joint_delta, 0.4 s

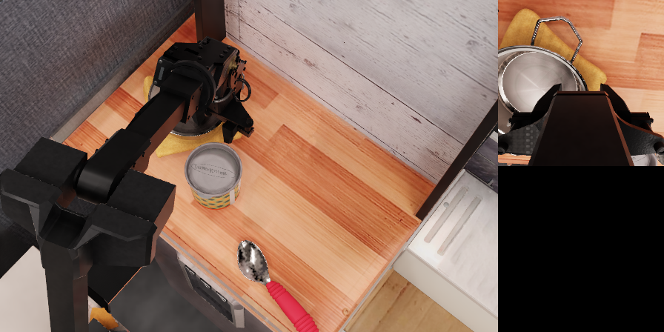R joints 19 25 13 4 54 11, 329 116 33, -2 0 -100, 7 -100 0, 39. Camera 88 -131 777, 28 23 -93, 63 -78 0

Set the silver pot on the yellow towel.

R500442474497577516502
